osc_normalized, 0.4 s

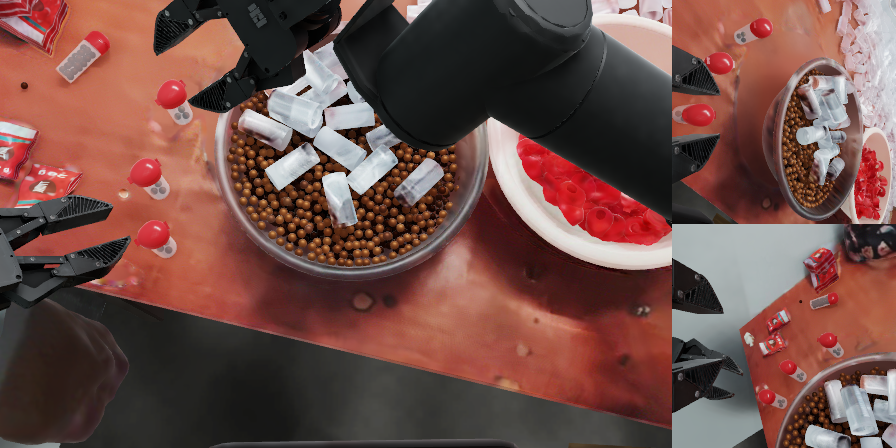R 431 141 306, 2 65 -76, -70 -53 -47, 43. L 341 258 137, 42 -66 -62, -84 -54 0, 37. Camera 149 -2 864, 27 4 -96, 2 -100 -3

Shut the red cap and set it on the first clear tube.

[0.000, 0.000, 0.000, 0.000, 0.000, 0.000, 0.19, -0.008, 0.014, 0.030, 0.000, 0.000, 0.000, 0.28]
